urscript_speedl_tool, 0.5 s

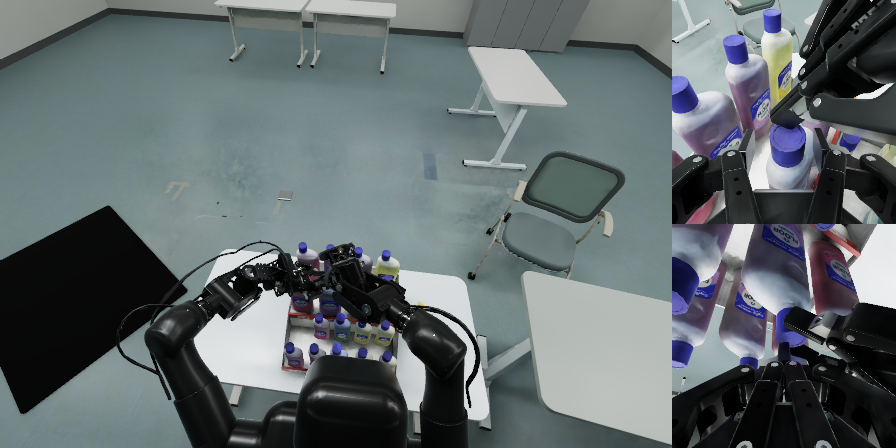R -4 857 515, -23 81 54, -91 1 -41, 0. L -15 883 514, 80 51 32, 37 0 -93, 53. Camera 1223, 2 76 65, 100 -3 0

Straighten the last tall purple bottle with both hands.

speedl(in_tool([0.044, -0.079, -0.056, -0.17, -0.35, -0.20]), a=5) # right
rq_move(255) # right
speedl(in_tool([0.059, 0.023, -0.050, 0.27, -0.14, -0.17]), a=5) # left
rq_move(215) # left
